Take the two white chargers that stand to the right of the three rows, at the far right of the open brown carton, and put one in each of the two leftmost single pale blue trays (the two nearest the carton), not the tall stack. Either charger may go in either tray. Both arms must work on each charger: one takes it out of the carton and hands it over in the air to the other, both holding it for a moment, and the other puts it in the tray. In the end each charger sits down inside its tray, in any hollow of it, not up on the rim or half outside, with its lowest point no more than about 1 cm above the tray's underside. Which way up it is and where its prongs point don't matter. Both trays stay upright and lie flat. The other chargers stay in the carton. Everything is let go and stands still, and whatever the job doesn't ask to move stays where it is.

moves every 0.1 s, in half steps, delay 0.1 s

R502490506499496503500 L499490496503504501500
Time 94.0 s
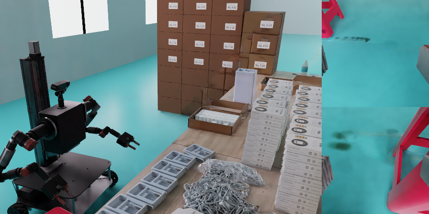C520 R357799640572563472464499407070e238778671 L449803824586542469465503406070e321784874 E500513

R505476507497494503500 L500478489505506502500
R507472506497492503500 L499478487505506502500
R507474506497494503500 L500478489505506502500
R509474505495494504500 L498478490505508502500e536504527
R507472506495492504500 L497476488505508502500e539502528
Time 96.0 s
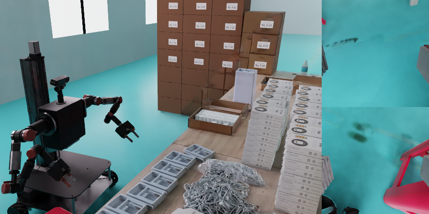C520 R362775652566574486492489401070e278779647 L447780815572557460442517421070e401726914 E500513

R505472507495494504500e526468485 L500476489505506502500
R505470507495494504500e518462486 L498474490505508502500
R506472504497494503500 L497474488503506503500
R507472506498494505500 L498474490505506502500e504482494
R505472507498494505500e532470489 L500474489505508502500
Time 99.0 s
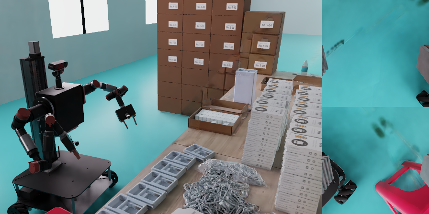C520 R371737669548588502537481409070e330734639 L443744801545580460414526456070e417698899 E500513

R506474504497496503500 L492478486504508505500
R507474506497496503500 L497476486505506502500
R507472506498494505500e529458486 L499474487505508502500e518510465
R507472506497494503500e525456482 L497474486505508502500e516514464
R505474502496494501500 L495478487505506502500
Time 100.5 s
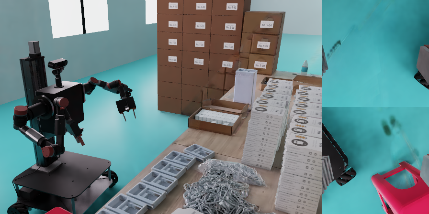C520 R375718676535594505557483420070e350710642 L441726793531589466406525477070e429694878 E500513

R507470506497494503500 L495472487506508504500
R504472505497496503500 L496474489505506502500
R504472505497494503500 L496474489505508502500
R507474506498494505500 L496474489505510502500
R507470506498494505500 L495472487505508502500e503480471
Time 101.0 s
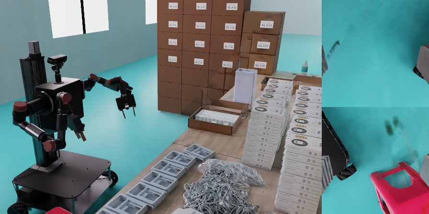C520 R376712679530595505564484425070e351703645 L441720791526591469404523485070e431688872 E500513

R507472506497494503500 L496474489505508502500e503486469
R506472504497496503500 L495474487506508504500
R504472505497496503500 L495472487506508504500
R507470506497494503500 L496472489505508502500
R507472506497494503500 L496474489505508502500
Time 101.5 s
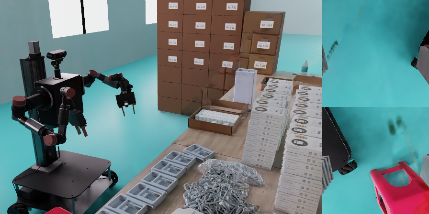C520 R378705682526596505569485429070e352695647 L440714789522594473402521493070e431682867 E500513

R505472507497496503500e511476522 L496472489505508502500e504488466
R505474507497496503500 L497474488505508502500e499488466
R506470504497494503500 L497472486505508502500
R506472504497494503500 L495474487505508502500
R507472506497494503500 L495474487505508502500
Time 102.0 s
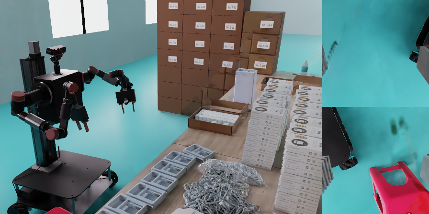C520 R379699685522598505575487435070e354688651 L439708786518596477402518500070e432676860 E500513

R507472506498494505500 L496472489505508502500
R507470506498494505500 L496470489506508504500e501484465
R505474507499496503500 L496474489505508502500e498488467
R504472505497496503500 L495474487503508503500
R507472506497494503500 L495474487505508502500
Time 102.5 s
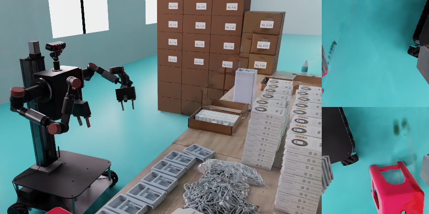C520 R380693687517598505579489440070e355681655 L439702784514597481402516507070e432670854 E500513

R507470506497494503500 L495470487505508502500
R506472504497496503500 L496474489506508504500
R507472506497494503500 L496472489505508502500e498482467
R507472506497494503500 L496472489505510502500e494484468
R507468506498494505500 L495472487506510504500
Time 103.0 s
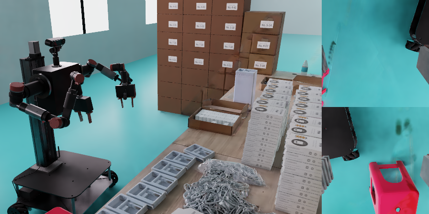C520 R382686690513599504584492446070e356674659 L438696782510598485402513515070e432663849 E500513

R504472505498496505500 L495474487505508502500
R504472505497496503500 L496472489505506502500
R507472506497494503500 L497472488505508502500
R507470506497494503500 L496470489505508502500e493474471
R506472504497496503500 L496474489505508502500e493486466
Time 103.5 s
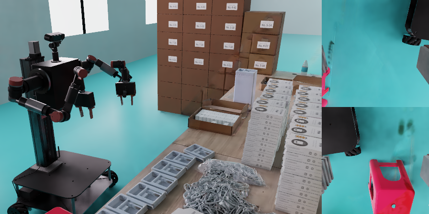C520 R383680693508600504588495452070e357666662 L438690779507599490403509522070e432655843 E500513

R506472504497494503500 L495474487505508502500
R505472507498494505500 L495472487505508502500
R505470507498494505500 L495470487505508502500
R506472504497496503500 L496472489505508502500
R506472504497496503500 L496472489506508504500e493478471
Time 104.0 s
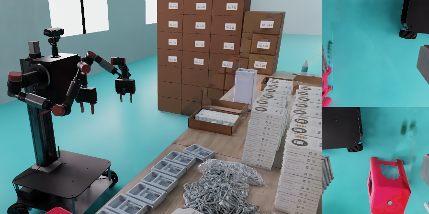C520 R385674695503600502591498458070e358658666 L437684777504600496404505528070e431648837 E500513

R507470506497494503500e504468522 L497472486506508504500e491480467
R506472509497494503500 L497474486505508502500
R506472504497494503500 L496472489503508503500
R504482500 L497482493
R499494498 L498492494
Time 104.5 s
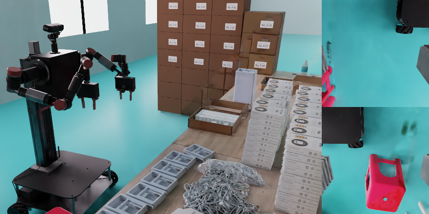C520 R386668698500600501594500465070e358651671 L436678775501600500406501534070e430642832 E500513

R500496496 L497496497
R500496496 L497496497
R500496496 L499498496
R500496496
R501498497
R501498497
hold
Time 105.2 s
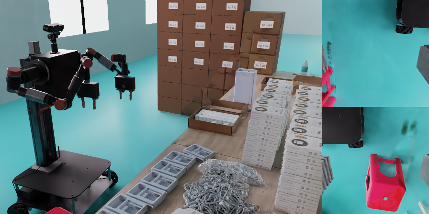C520 R386667698500600500593500464070e359651672 L436678774501600500406501535070e430642831 E500513

hold
B505501500
B509503499
B514505498
B517506497
B518506497
B518506497
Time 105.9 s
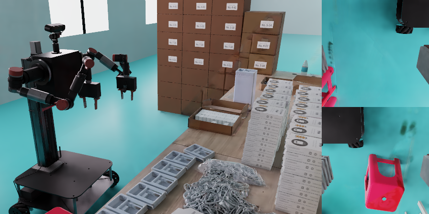C520 R389667698500600500593500464070e362651672 L439678774501600500406501535070e433642831 E500513

B518507497
B518507497
B518507497
B518507497
B518506497
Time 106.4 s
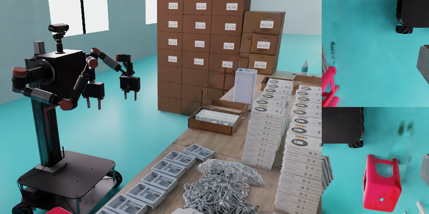C520 R395667697500600500593500464070e367651671 L446678772501600500407501536070e440642830 E500513

B518506497
B518506497
B518507497
B518507497
B518507497
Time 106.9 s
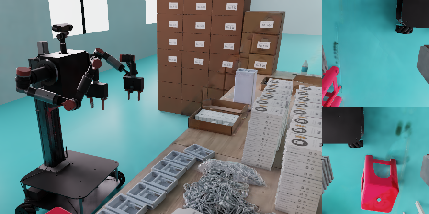C520 R401667695500600500593500463070e373651670 L452678771501600500407501536070e447642828 E500513

B518507497
B518506497
B518506497
B518506497
B518507497
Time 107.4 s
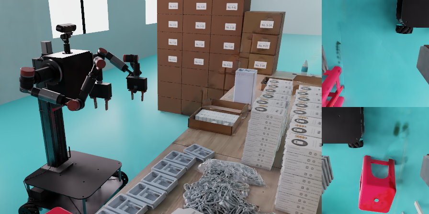C520 R407667694500600500593500462070e379651669 L458678769501600500407501537070e454642827 E500513

B518507496
B518507497
B518507497
B518507497
B518506497
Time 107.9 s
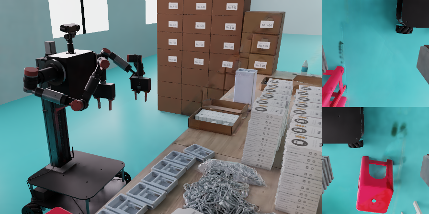C520 R413667693500600500592500461070e384651668 L465678768501600500407501538070e460642825 E500513

B518506497
B517506497
B517507497
B517507497
B518507496
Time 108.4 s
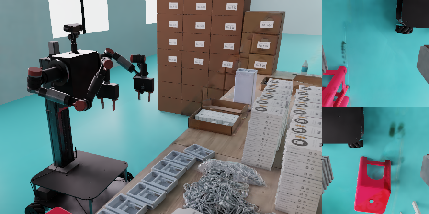C520 R418667692500600500592500461070e390651667 L471678766501600500408501539070e467642824 E500513

B518507496
B518507497
B518506497
B518506497
B518506497
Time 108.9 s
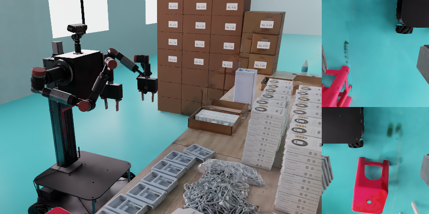C520 R424667691500600500592500460070e395651666 L477678765501600500408501539070e474642822 E500513

B518507497
B518507497
B518507497
B518507496
B518506497
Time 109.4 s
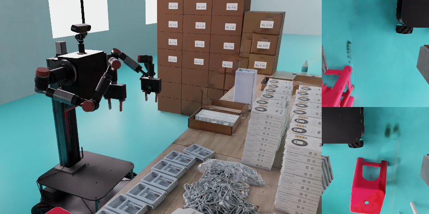C520 R430667690500600500591500459070e401651665 L484678763501600500408501540070e481642821 E500513

B518506497
B518506497
B518507497
B518507496
B518507496
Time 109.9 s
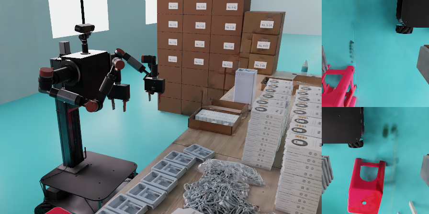C520 R435667688500600500591500459070e406651664 L490678761501600500409501541070e487642819 E500513

B518507497
B518507497
B518507497
B518506497
B518506497
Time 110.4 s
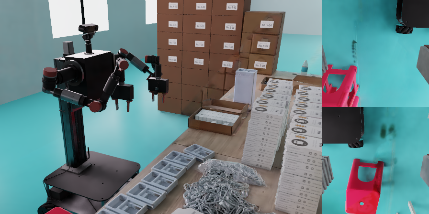C520 R441667687500600500591500458070e412651663 L496678760501600500409501541070e494642817 E500513

B517506497
B517507497
B517507497
B518507497
B518507497
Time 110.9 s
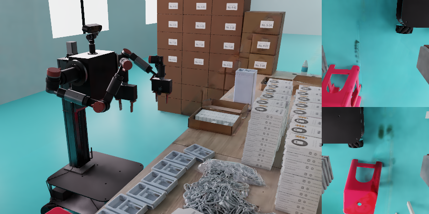C520 R447667686500600500590500457070e417651662 L502678758501600500409501542070e501642815 E500513

B518507497
B518507496
B518506496
B518506497
B518506497
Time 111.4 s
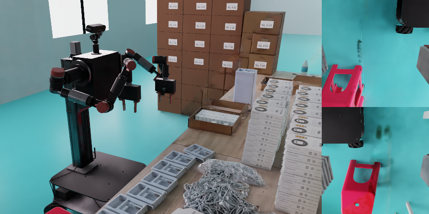C520 R452667684500600500590500456070e423651661 L509678756501600500410501543070e507642814 E500513

B518507497
B518507497
B518507497
B518507497
B518507497
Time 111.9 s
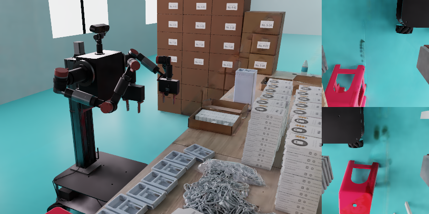C520 R458667683500600500590500456070e428651660 L515678754501600500410501544070e514642812 E500513

B518507497
B518506497
B518506497
B518506497
B518507497
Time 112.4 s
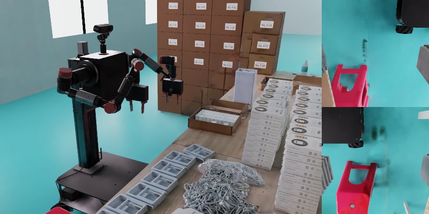C520 R464667681500600500589500455070e434651658 L521678752501600500410501544070e521642810 E500513

B518507497
B518507496
B517507497
B517507497
B517507497
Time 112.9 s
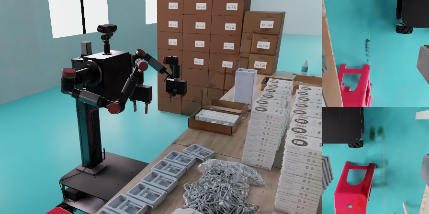C520 R470667680500600500589500454070e439651657 L527678750501600500411501545070e527642808 E500513

B518506497
B518506497
B518506497
B518507497
B518507496
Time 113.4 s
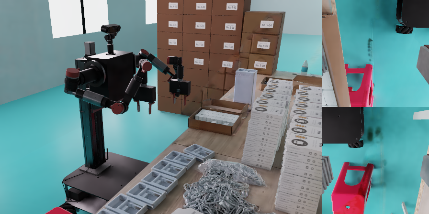C520 R475667678500600500589500454070e445651656 L534678748501600500411501546070e534642806 E500513

B518507496
B518507497
B518507497
B518507497
B518507497
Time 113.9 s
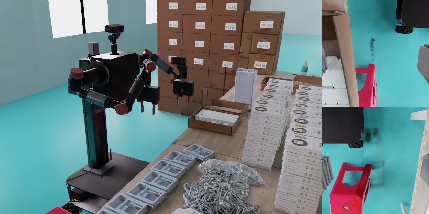C520 R481667677500600500588500453070e450651654 L540678746501600500411501546070e541642804 E500513

B518507497
B518506497
B518506497
B518506497
B517507497
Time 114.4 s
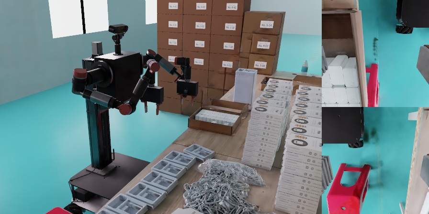C520 R486667675500600500588500452070e456651653 L546678744501600500412501547070e547642802 E500513

B517507497
B517507497
B518507497
B518507497
B518507496
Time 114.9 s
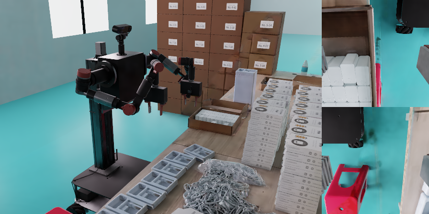C520 R492667674500600500588500452070e461651652 L552678742501600500412501548070e554642800 E500513

B518507496
B518506497
B518506497
B518506497
B518507497
